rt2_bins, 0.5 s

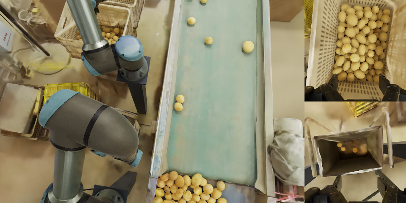R -35 26 373, 0 0 -100, 26 96 -1, 67. L -337 741 406, 0 -1 -100, -9 100 -1, 75. Camera 162 -72 1526, -4 25 -97, 99 15 0

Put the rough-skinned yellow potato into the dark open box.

0 184 141 219 128 128 193 57 128 128 164 128 128 128 37
